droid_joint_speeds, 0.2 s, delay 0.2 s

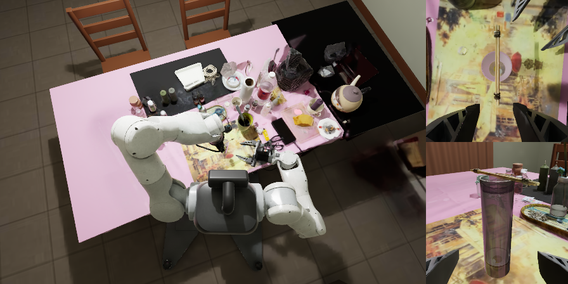R joints -113 -51 91 -107 22 -4 61, 293 -103 99, 25 93 -26, 96 -26 0, 67. L joints 121 75 -128 -126 -136 34 1, 297 25 228, 10 -18 -98, -89 -46 0, 30. Camera -47 52 1272, 31 0 -95, 3 -100 1

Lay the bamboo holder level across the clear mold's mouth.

done
